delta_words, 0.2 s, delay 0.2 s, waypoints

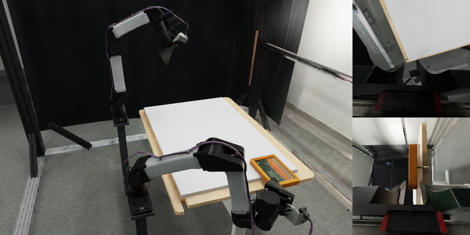R 369 719 760, 62 0 79, -1 100 0, 43. L -44 434 1382, 41 91 -2, -8 1 -100, 44. Camera 731, 0 49 87, 100 0 0

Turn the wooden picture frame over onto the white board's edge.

R left 7 down 1 near 47 tipaway 0 L near 1 tipaway 0
